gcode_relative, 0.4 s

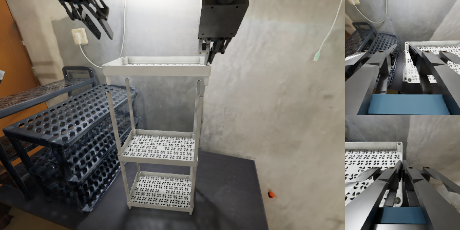R 557 -102 638, 75 -6 -66, -7 -100 1, 2. L 566 202 715, 77 -7 -63, -9 -100 0, 29. Base. Camera 42 -1 728, 88 1 -47, 1 -100 0

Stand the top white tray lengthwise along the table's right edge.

T1 G91 G1 X2.8 Y-74.0 Z16.6 A-0.7 B3.1 C8.1 S0.0
T2 G91 G1 X0.0 Y0.0 Z0.0 A0.0 B0.0 C0.0 S30.3
